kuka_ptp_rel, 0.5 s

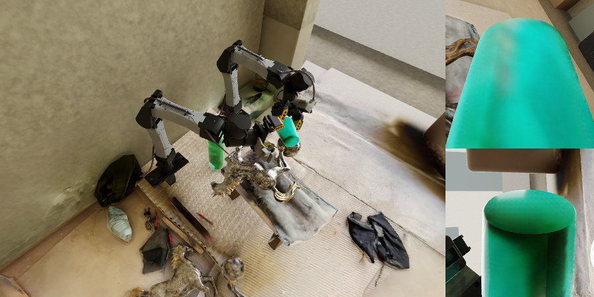R joints 23 87 79 -9 -35 76, 381 52 491, 49 84 -23, -5 -24 -97, 92. L joints 7 82 77 -30 59 -16, 377 123 476, 53 -80 -29, -46 -56 69, 71. Camera 656 -494 1197, -42 42 -80, 71 71 0

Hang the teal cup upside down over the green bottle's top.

R: PTP_REL {A1 2.14, A2 4.03, A3 2.72, A4 1.50, A5 2.37, A6 0.77}
R: GRIP(92.7)
L: PTP_REL {A1 0.00, A2 -0.44, A3 0.00, A4 -0.05, A5 0.00, A6 0.00}
L: GRIP(30.4)
